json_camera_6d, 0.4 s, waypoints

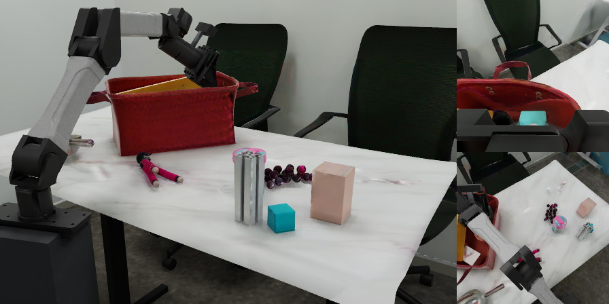R -47 -172 1394, 75 45 48, 38 30 -88, 45. Camera 432, -1 -95 -32
{"arm": {"position": [-0.047, -0.172, 1.394], "rotation": [0.539, -0.841, -0.051, 0.381, 0.298, -0.875], "gripper": 0.045}}

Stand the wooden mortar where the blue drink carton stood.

{"arm": {"position": [-0.060, -0.244, 1.369], "rotation": [0.508, -0.858, -0.070, 0.450, 0.334, -0.828], "gripper": 0.046}}
